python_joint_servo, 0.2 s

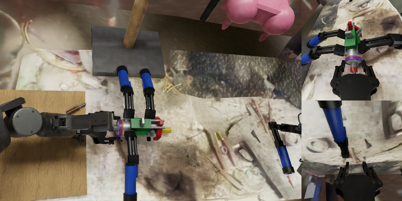R joints 110 100 -123 -106 -79 -48 18, 383 -492 68, 46 -2 -89, 8 100 2, 41. L joints -74 56 111 -92 -43 -21 -30, 396 74 37, 12 -87 -48, -96 1 -27, 51. Camera 154 193 707, 43 -30 -85, -11 -95 28
right.servo_j([1.921, 1.738, -2.146, -1.848, -1.380, -0.841, 0.316])
right.gripper.move(0.041)
left.servo_j([-1.285, 0.970, 1.943, -1.597, -0.758, -0.364, -0.523])
left.gripper.move(0.051)

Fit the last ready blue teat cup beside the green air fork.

right.servo_j([1.896, 1.745, -2.147, -1.764, -1.472, -0.826, 0.195])
right.gripper.move(0.042)
left.gripper.move(0.010)
